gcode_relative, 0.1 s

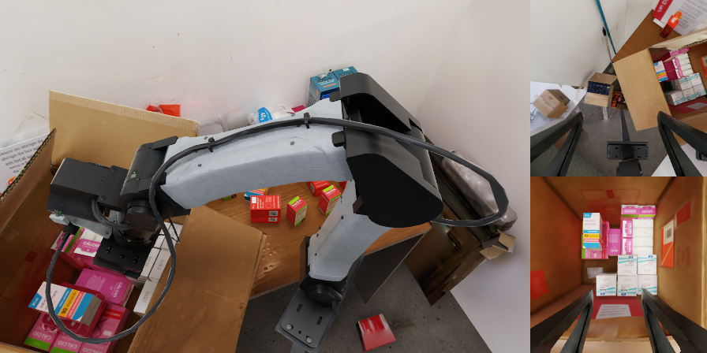R 298 -80 310, 42 15 -89, 35 -94 0, 65. L 268 277 491, 45 1 -89, 3 -100 0, 98. Camera -21 -11 831, 32 -49 -81, -84 -54 -1

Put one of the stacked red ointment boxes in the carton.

T1 G91 G1 X-10.3 Y-23.4 Z4.8 A0.1 B-0.3 C0.6 S64.6
